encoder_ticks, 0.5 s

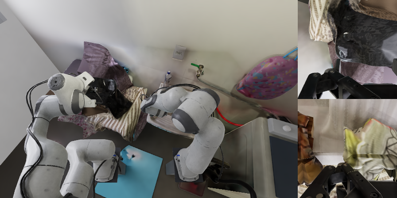R joints 53 14 -13 -148 56 169 -84, 376 -45 25, 8 21 -97, -93 36 0, 59. L joints 1 -63 8 -161 2 126 4, 349 352 381, 46 -2 -89, 0 100 -2, 87. Camera -134 11 1106, 51 -2 -86, 0 -100 3
2653,2210,1899,362,2688,3975,1087,59,2062,1335,2139,220,2075,3479,2097,87

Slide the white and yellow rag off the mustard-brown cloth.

2797,2208,1737,383,2342,3886,1419,19,2062,1335,2139,220,2075,3479,2097,87
